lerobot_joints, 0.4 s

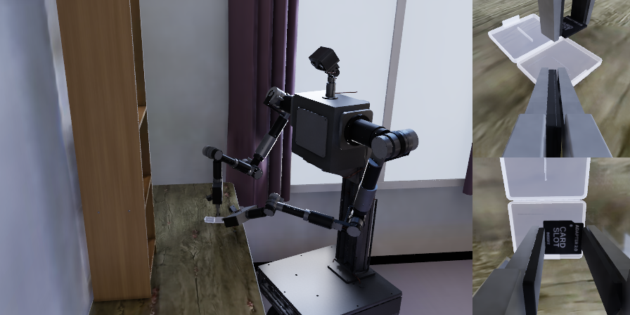R joints 124 -88 -104 -89 11 121 42, 505 -225 38, 1 1 -100, -43 -90 -1, 20. L joints -85 -108 139 -88 -12 40 31, 493 -175 23, 35 -82 -45, -92 -39 0, 0. Torso joints 509. Base. Head -7 39. Camera 1240 1509 1006, -41 -85 -34, -90 43 0
{"right_j1.pos": 124.3, "right_j2.pos": -88.5, "right_j3.pos": -104.1, "right_j4.pos": -89.1, "right_j5.pos": 11.1, "right_j6.pos": 121.3, "right_j7.pos": 42.3, "right_grip.pos": 25, "left_j1.pos": -85.2, "left_j2.pos": -108.2, "left_j3.pos": 139.3, "left_j4.pos": -88.1, "left_j5.pos": -11.8, "left_j6.pos": 40.0, "left_j7.pos": 30.8, "left_grip.pos": 0, "t1.pos": 509.3, "forward.pos": 0.0, "left.pos": 0.0, "turn_left.pos": 0.0, "pan.pos": -6.8, "tilt.pos": 38.8}

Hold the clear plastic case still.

{"right_j1.pos": 123.6, "right_j2.pos": -88.1, "right_j3.pos": -104.1, "right_j4.pos": -88.4, "right_j5.pos": 11.2, "right_j6.pos": 119.8, "right_j7.pos": 42.1, "right_grip.pos": 21, "left_j1.pos": -87.7, "left_j2.pos": -105.5, "left_j3.pos": 142.8, "left_j4.pos": -86.0, "left_j5.pos": -11.4, "left_j6.pos": 36.2, "left_j7.pos": 25.3, "left_grip.pos": 1, "t1.pos": 509.3, "forward.pos": 0.0, "left.pos": 0.2, "turn_left.pos": 0.0, "pan.pos": -6.8, "tilt.pos": 38.7}
